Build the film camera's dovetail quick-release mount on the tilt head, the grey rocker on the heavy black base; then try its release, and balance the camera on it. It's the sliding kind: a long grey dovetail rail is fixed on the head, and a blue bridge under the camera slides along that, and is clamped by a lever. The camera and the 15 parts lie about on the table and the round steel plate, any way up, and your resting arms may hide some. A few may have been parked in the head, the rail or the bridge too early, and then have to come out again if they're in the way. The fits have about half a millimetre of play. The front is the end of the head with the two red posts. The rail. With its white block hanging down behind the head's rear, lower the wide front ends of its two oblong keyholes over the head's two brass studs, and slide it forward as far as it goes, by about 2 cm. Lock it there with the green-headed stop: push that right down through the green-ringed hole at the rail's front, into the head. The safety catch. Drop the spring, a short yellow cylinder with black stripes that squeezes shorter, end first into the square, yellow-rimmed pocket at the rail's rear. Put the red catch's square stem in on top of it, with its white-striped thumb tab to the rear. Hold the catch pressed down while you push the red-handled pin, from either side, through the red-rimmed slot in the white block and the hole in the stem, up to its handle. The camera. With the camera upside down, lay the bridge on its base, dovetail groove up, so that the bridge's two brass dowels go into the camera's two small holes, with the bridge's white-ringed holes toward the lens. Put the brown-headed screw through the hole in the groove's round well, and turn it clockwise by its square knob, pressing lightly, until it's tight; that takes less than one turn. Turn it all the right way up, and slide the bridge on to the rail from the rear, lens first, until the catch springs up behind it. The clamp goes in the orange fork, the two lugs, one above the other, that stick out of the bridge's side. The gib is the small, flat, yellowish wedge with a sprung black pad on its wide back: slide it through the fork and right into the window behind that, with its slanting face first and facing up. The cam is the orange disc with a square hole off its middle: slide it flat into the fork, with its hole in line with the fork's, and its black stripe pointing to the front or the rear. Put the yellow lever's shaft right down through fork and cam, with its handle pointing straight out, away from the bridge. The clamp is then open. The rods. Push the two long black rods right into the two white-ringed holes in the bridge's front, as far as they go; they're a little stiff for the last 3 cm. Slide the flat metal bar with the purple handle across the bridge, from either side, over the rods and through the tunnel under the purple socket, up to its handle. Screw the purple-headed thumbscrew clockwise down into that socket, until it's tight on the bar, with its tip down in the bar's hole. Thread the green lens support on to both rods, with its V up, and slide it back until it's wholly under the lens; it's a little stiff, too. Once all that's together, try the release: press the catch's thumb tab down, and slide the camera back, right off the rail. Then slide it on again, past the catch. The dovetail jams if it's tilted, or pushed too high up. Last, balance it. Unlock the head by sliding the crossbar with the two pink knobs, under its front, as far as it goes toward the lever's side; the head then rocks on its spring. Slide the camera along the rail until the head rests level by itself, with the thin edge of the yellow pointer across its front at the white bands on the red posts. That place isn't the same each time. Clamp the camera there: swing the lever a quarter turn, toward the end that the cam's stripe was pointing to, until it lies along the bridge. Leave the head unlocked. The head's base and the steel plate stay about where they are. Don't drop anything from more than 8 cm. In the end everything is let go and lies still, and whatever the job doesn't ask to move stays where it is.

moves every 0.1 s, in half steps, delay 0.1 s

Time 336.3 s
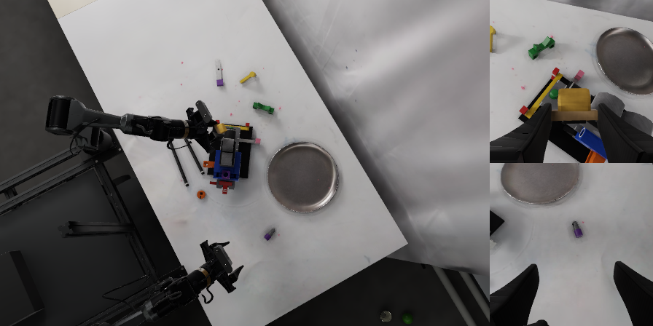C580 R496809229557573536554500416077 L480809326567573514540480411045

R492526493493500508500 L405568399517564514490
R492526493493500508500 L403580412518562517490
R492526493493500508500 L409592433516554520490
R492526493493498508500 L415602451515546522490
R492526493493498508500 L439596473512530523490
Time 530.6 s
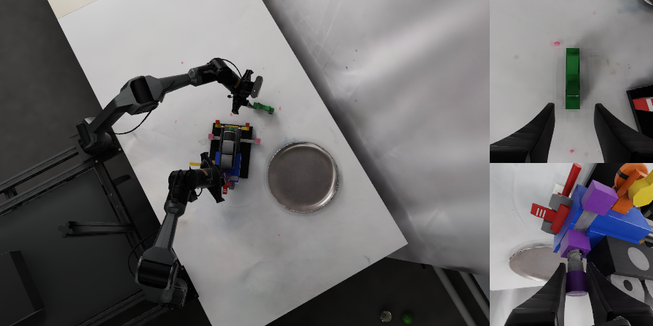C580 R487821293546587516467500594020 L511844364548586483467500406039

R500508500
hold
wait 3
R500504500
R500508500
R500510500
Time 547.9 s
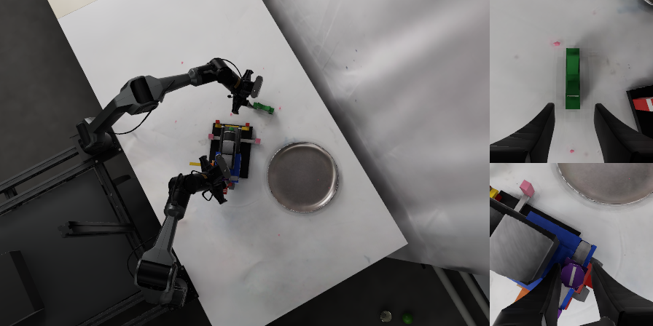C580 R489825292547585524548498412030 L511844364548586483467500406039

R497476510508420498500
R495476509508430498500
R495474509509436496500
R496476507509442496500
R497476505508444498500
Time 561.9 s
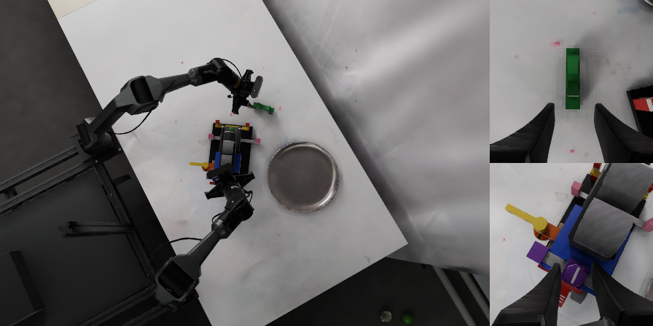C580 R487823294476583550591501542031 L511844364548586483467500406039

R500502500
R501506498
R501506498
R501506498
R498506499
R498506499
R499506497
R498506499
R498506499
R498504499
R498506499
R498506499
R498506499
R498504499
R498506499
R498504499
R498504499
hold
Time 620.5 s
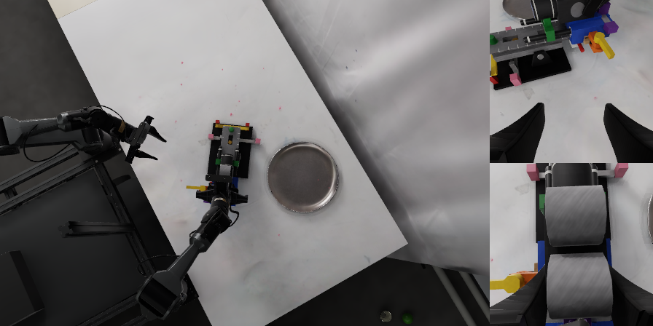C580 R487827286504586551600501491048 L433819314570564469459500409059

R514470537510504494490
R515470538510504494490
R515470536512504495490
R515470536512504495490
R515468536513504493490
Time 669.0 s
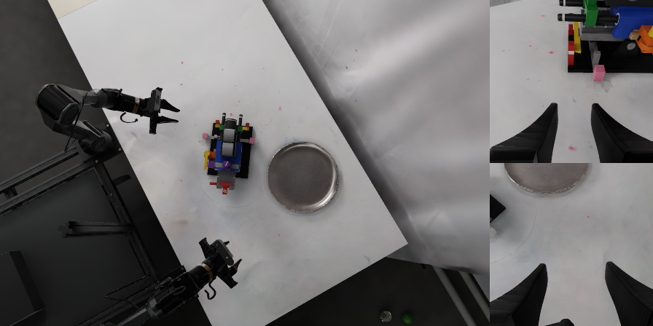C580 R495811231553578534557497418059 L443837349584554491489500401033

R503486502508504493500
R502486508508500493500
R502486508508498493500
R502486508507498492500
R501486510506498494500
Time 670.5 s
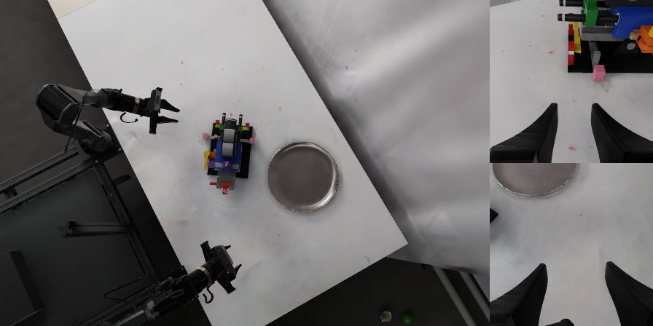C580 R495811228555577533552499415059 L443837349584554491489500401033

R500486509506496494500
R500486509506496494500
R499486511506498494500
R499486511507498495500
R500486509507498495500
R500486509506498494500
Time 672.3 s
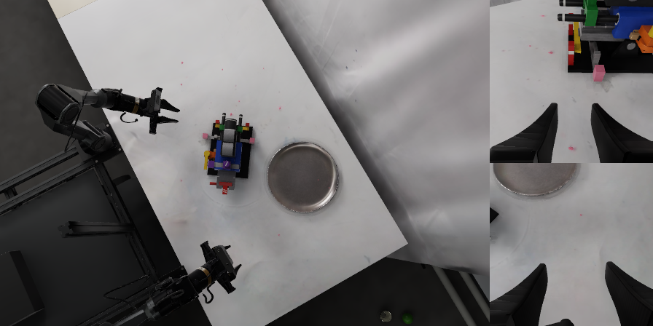C580 R495811228555577533553499415059 L443837348584554491489500401033

done
